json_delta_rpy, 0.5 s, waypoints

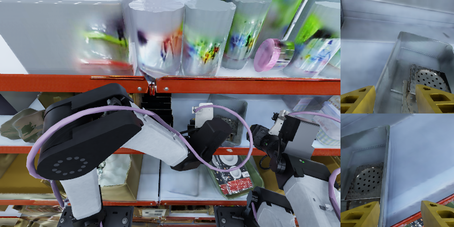R 234 -300 437, 81 -20 -55, -38 -89 -24, 41. L 290 -115 441, 93 -25 -29, -19 -96 22, 40. Camera -96 22 874, 70 -2 -72, 0 -100 2

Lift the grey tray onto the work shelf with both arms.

{"done": true}
